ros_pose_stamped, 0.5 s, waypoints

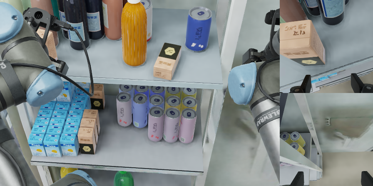R 375 -342 442, 50 -1 -87, -2 -100 0, 88. L 295 233 477, 54 -2 -84, -26 -96 -14, 66. Camera -419 -55 1145, 69 5 -72, 7 -100 0
right_pose: {position: {x: 0.3751, y: -0.3422, z: 0.4421}, orientation: {x: 0.966, y: -0.011, z: 0.258, w: 0.001}}
right_gripper: {position: 0.0876}
left_pose: {position: {x: 0.2950, y: 0.2334, z: 0.4767}, orientation: {x: -0.948, y: 0.146, z: -0.281, w: 0.030}}
left_gripper: {position: 0.0663}

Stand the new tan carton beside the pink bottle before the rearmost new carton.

left_pose: {position: {x: 0.3219, y: 0.2689, z: 0.5607}, orientation: {x: -0.934, y: 0.124, z: -0.332, w: -0.042}}
left_gripper: {position: 0.0661}
